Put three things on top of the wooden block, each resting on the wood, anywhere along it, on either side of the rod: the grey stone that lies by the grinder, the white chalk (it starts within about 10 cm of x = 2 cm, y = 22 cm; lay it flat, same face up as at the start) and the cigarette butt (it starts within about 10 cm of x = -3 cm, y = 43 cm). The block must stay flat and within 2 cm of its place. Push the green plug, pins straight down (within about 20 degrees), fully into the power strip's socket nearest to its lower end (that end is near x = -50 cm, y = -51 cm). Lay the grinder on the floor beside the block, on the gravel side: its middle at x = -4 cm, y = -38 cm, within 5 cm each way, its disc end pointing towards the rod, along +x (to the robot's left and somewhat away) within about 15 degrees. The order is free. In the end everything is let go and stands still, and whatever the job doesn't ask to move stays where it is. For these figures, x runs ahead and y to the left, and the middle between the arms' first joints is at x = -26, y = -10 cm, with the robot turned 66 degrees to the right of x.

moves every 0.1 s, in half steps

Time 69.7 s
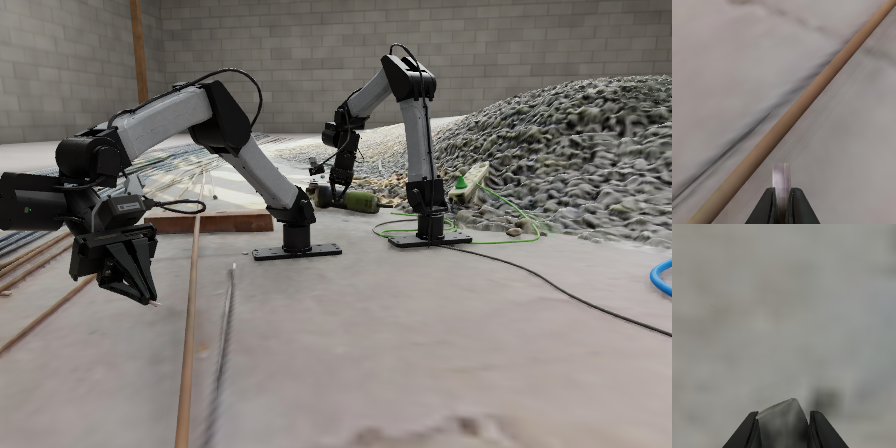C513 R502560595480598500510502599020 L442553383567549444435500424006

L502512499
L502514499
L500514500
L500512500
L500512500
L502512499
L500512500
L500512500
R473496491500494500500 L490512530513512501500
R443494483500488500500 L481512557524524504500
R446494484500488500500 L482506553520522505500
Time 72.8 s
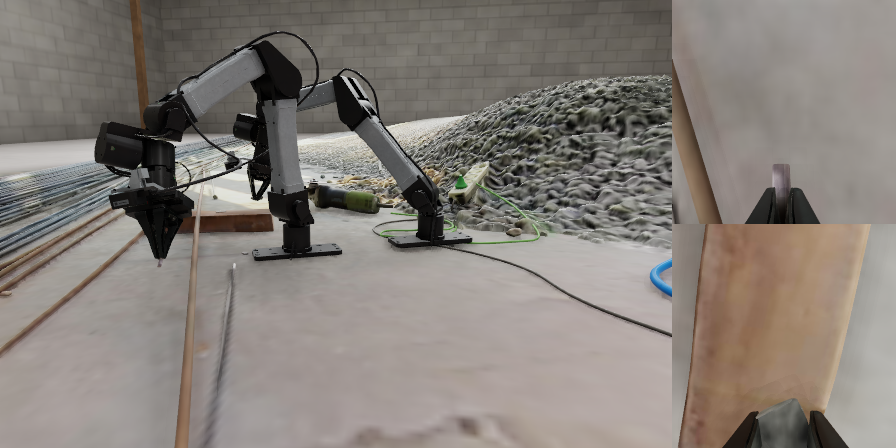C513 R444555578478597494470499596020 L425555440509586450403518514006

R471544477496492493500 L457492585518558514500
R486552485498496494500 L458492589518558514500
R494542493 L458492587516558514500
R496532499 L462492586516558514500
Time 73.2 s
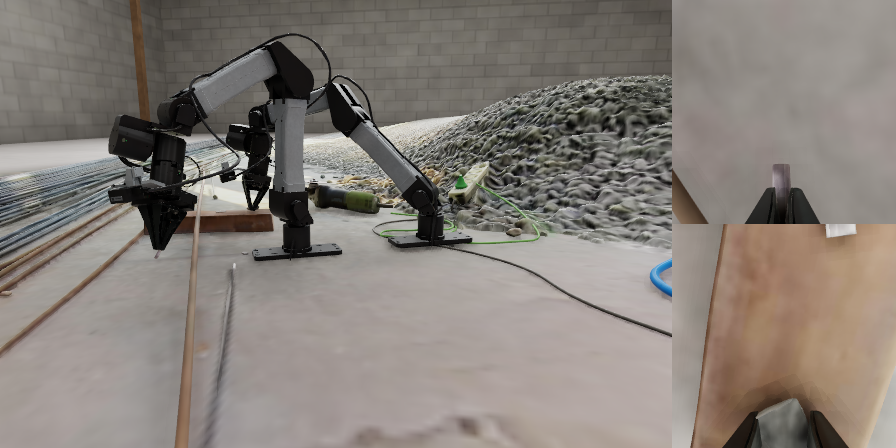C513 R443560576482598492468502595020 L420555451495590457408513537006

R492520500 L464494587516558514500
R492514500 L464492587516558514500
R494512500500500500514 L465494589516560512500
R494512500500500500514 L465492589516560512500
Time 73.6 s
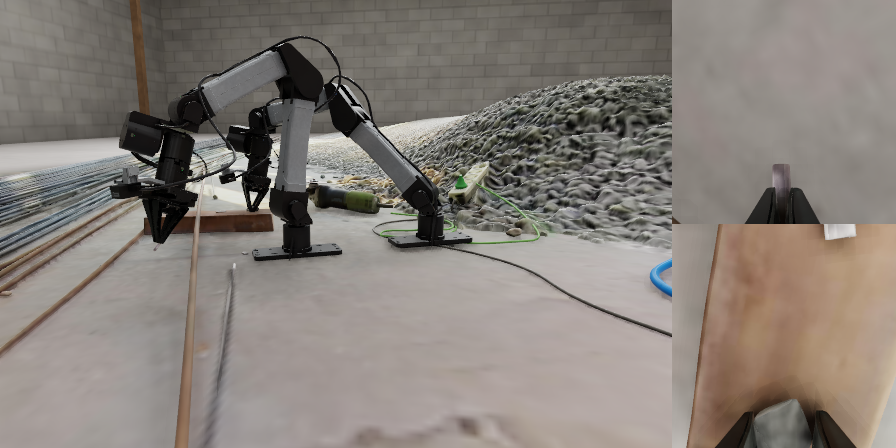C513 R442561576481598492468502595028 L415555464481593468423506564006

R494512502500500500509 L467494590514560515500
R496512499 L467492590514560515500
R501482504 L471492583514556515500
R506452507500502500500 L471490573513550515500
